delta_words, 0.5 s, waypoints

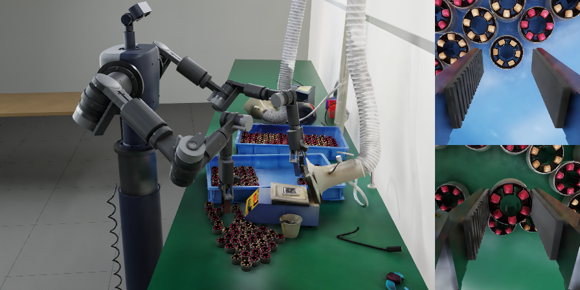R 30 804 1539, 0 100 0, 24 0 -97, 33. L 359 809 1878, 16 98 -11, -58 0 -81, 41. Camera 869, 0 34 94, 100 0 0

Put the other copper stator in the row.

R up 9 away 1 tipaway 0 close 7 L right 2 up 10 tipaway 0 open 6
